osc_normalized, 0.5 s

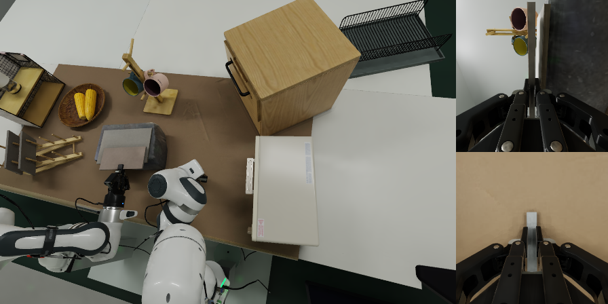R 424 -277 18, 34 -2 -94, -4 -100 1, 13. L 374 19 136, 98 18 -1, -1 -1 -100, 9. Camera 255 -583 921, 30 20 -93, 20 -97 -15

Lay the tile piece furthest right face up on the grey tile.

[0.004, 0.003, -0.001, -0.003, -0.005, -0.001, 0.99, 0.002, 0.000, 0.001, 0.000, 0.000, 0.000, 1.00]
